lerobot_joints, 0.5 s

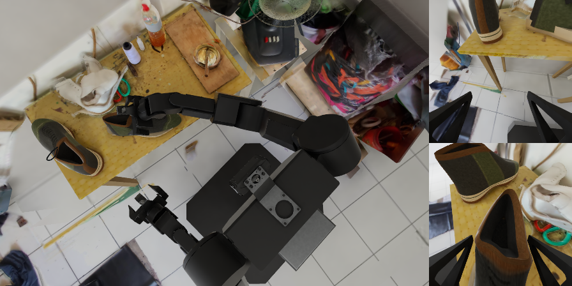R joints -39 -1 38 -71 -27 18 53, 646 116 87, 44 64 -63, 83 -56 0, 99. L joints -24 -10 6 119 3 2 -39, 423 289 21, 83 12 -54, 5 -99 -14, 99. Torso joints 80. Base. Camera 242 77 1106, 11 -12 -99, -72 -70 0
{"right_j1.pos": -38.5, "right_j2.pos": -1.1, "right_j3.pos": 38.2, "right_j4.pos": -70.9, "right_j5.pos": -26.6, "right_j6.pos": 18.0, "right_j7.pos": 52.5, "right_grip.pos": 99, "left_j1.pos": -24.2, "left_j2.pos": -10.1, "left_j3.pos": 6.2, "left_j4.pos": 118.8, "left_j5.pos": 3.3, "left_j6.pos": 1.9, "left_j7.pos": -38.9, "left_grip.pos": 99, "t1.pos": 80.0, "forward.pos": 0.0, "left.pos": 0.0, "turn_left.pos": 0.0}

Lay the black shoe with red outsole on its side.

{"right_j1.pos": -38.6, "right_j2.pos": -1.4, "right_j3.pos": 38.6, "right_j4.pos": -69.5, "right_j5.pos": -26.7, "right_j6.pos": 18.3, "right_j7.pos": 51.5, "right_grip.pos": 99, "left_j1.pos": -24.2, "left_j2.pos": -10.1, "left_j3.pos": 6.2, "left_j4.pos": 118.8, "left_j5.pos": 3.3, "left_j6.pos": 1.9, "left_j7.pos": -38.9, "left_grip.pos": 99, "t1.pos": 80.0, "forward.pos": 0.0, "left.pos": 0.0, "turn_left.pos": -0.1}
